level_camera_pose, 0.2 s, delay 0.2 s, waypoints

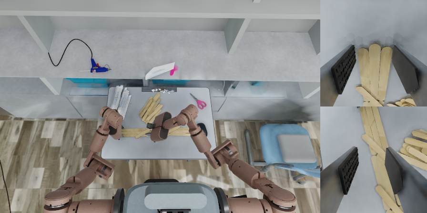R -41 1197 389, -49 86 11, 22 0 98, 35. L -215 1284 411, 10 99 0, -4 0 100, 48. Camera 1311, 2 91 42, 100 -2 0
R490799347451586511522500598035 L446821353510599500496500600048

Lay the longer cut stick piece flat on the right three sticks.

R490799347451586511522500598036 L439806352511599501496499600060
